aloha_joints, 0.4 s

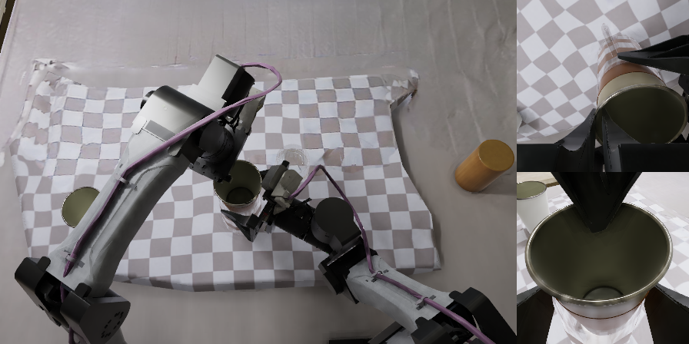R joints 31 78 23 56 -27 0, 286 14 123, 53 85 1, 85 -53 0, 78. L joints -34 107 117 -82 -1 -4, 306 40 175, 27 -16 -95, -50 -86 0, 5. Camera 7 -23 855, 40 0 -92, -5 -100 -2
[-0.602, 1.870, 2.046, -1.427, -0.020, -0.075, 0.06, 0.549, 1.367, 0.405, 0.976, -0.470, 0.007, 0.90]

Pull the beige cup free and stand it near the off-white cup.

[-0.602, 1.936, 2.256, -1.551, -0.025, -0.073, 0.00, 0.548, 1.388, 0.381, 0.923, -0.460, 0.010, 0.43]
